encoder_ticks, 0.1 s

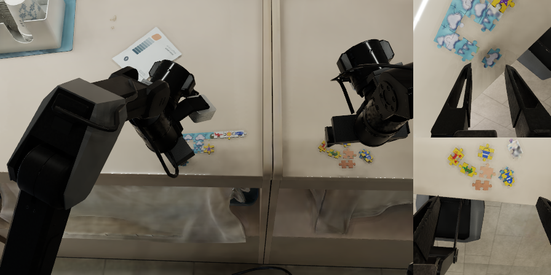R joints 22 133 -92 41 -3 14, 399 -178 88, 20 3 -98, 13 -99 0, 91. L joints -24 144 -95 38 -6 27, 387 144 34, 6 -9 -99, -79 -61 0, 30. Camera 18 -7 862, 44 11 -89, 7 -99 -8
2300,3566,996,2519,2019,2205,91,1772,3688,963,2475,1977,2359,30

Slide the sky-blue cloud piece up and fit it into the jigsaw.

2300,3566,996,2519,2019,2205,91,1763,3666,1005,2429,2024,2103,31
